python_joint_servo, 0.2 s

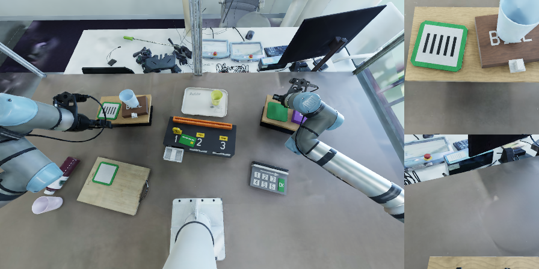R joints 51 -78 92 -59 85 72, 663 -502 131, 61 -21 -77, -34 -94 0, 51. L joints -50 -89 -127 -98 -110 -59, 451 430 236, 28 1 -96, 5 -100 0, 87. Camera 192 -36 802, 35 0 -94, -1 -100 -1
right.servo_j([0.890, -1.356, 1.601, -1.027, 1.479, 1.258])
right.gripper.move(0.051)
left.servo_j([-0.872, -1.560, -2.211, -1.719, -1.913, -1.023])
left.gripper.move(0.087)

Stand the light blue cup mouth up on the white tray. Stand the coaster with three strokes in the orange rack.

right.servo_j([0.890, -1.360, 1.601, -1.025, 1.478, 1.259])
right.gripper.move(0.050)
left.servo_j([-0.948, -1.792, -2.098, -1.630, -1.922, -0.918])
